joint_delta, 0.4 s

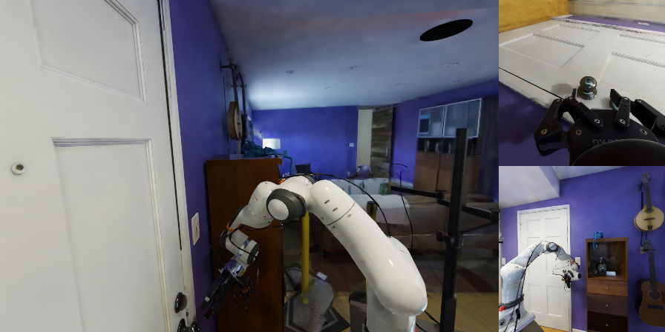R joints -1 44 -15 -109 83 100 -75, -77 596 -552, -91 18 -37, -40 -17 90, 78. Camera -611 124 108, 89 43 -14, 43 -90 -4

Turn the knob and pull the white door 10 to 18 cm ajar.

R541534536518547564491499
